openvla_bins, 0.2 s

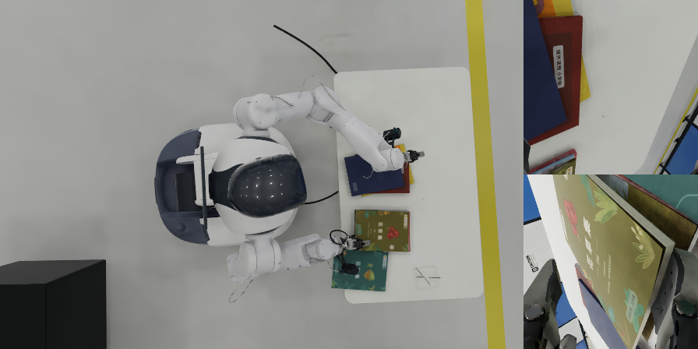R 419 280 1941, 82 0 58, -58 4 82, 69. L 595 -71 1904, 57 -9 81, 79 -19 -58, 126. Camera 2010, 1 -4 -100

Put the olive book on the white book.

137 128 128 127 102 138 186 128 128 128 128 128 128 254
